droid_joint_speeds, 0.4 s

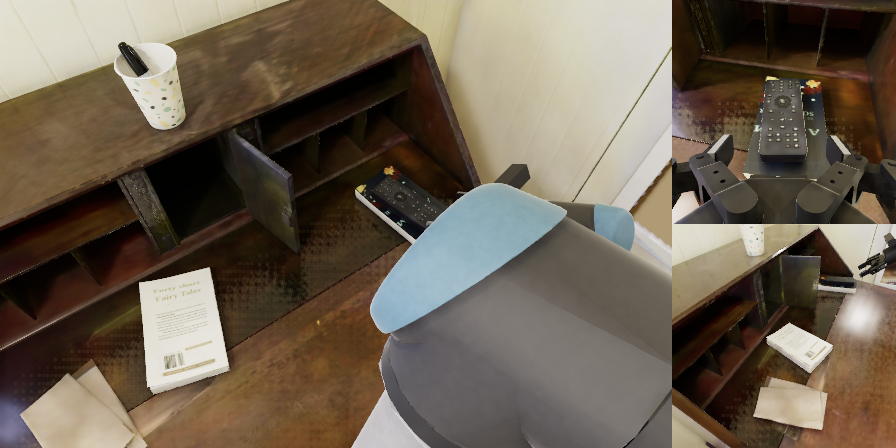R joints -255 -63 112 -142 -35 -87, 472 -449 100, 80 19 -57, 24 -97 0, 85. Camera 144 0 782, 49 -32 -81, -54 -84 0

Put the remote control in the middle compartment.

[0.14, 0.33, -0.06, -0.48, -0.01, 0.25, 0.00]
